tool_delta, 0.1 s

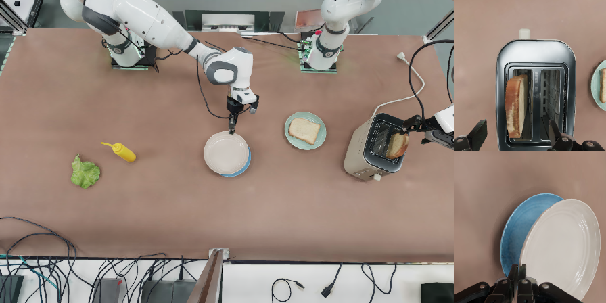R 21 957 407, -11 83 -55, -17 -56 -81, 3. L 676 774 308, -4 100 2, -91 -5 41, 73. Camera 1045, 0 95 31, 100 0 0

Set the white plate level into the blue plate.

R514486517505499500497 L500500500500500500501
